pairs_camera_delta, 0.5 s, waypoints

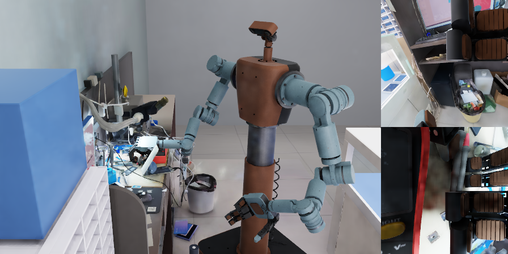R -282 190 1927, -11 92 39, 91 25 -34, 25, tips -70 -77 103, -75 -112 112, -52 -123 110, -14 -81 61, 5 -92 53. L 209 402 1387, -58 66 -47, -72 -15 68, 147, tips -81 47 121, -118 210 87, -92 222 82, -12 82 61, 8 92 53. Base. Camera 852, 0 -94 -34

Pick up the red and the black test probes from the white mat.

R: position x=+2 y=-41 z=-10 rotation rx=+0.5 ry=-0.2 rz=-0.4 grip=-3 thumb thumb_x=+0 thumb_y=+0 thumb_z=+0 index index_x=+0 index_y=-1 index_z=+0 ring ring_x=+0 ring_y=+0 ring_z=+0 little little_x=+0 little_y=+0 little_z=+0 | L: position x=+0 y=+0 z=+0 thumb thumb_x=+0 thumb_y=+0 thumb_z=+0 little little_x=+0 little_y=+0 little_z=+0 | base forward=+0 left=+0 turn_left=+0.0
